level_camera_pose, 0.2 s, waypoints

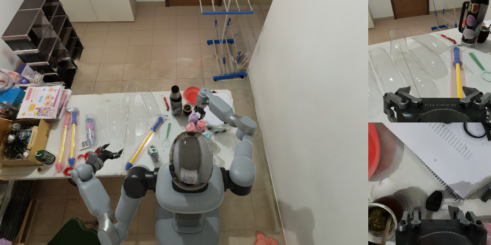R 95 1348 788, -9 100 2, 66 7 -75, 51. L -457 1213 488, 29 58 76, 93 0 -36, 102. Camera 1410, -1 88 48, 100 1 0
R524837447491600502566507425051 L386803372529558576593500464102

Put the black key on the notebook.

R522837446489599501563508423051
